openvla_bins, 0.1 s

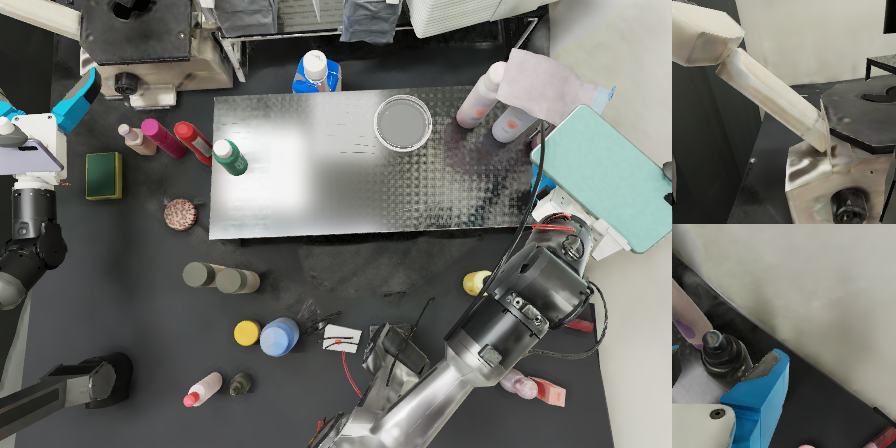R 353 -62 621, 53 -38 75, 67 73 -11, 85. L -500 -268 701, -11 -98 16, 99 -9 13, 157. Camera 855, -1 -15 -99

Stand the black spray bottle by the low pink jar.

130 127 131 128 128 128 139 128 128 128 128 128 128 255
